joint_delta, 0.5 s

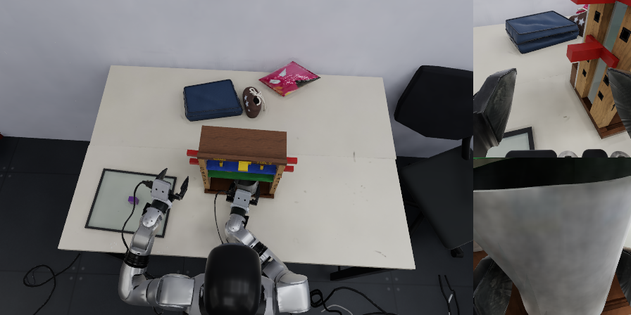R joints -32 4 40 11 15 6 -62, 358 -35 64, 96 -26 -12, -26 -97 2, 74. L joints -8 50 16 -28 -52 32 -3, 342 195 161, 94 -30 -13, -31 -95 0, 71. Camera -18 10 1096, 42 -1 -91, 3 -100 2

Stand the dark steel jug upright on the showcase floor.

R446511458584520470530459 L500500500500500500500501
